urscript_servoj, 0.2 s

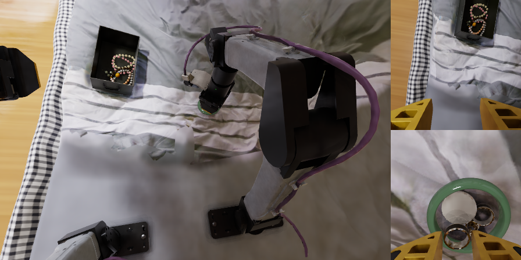R joints 4 114 77 -57 -5 -46, 341 -142 22, -7 8 -99, 76 -64 -10, 21. L joints 12 77 100 -84 7 11, 277 218 318, 50 -1 -87, -1 -100 1, 39. Camera 72 -4 591, 32 -12 -94, -15 -99 8
servoj([0.0726, 1.9869, 1.3404, -0.9872, -0.0822, -0.8040]) # right
rq_move(198) # right
servoj([0.2063, 1.3501, 1.7499, -1.4635, 0.1166, 0.1878]) # left
rq_move(149) # left

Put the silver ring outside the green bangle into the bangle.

servoj([0.0813, 1.9895, 1.3442, -0.9884, -0.0821, -0.8053]) # right
rq_move(164) # right
rq_move(152) # left
